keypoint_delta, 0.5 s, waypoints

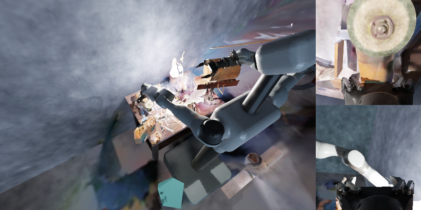R 279 643 735, -93 24 -26, -32 -22 92, 89. L -169 1171 896, -26 93 27, -71 1 -71, 86. Camera 1192, 0 81 58, 100 0 0

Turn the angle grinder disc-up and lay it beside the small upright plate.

R500511502504503495501509504 L503488495492496494499502499
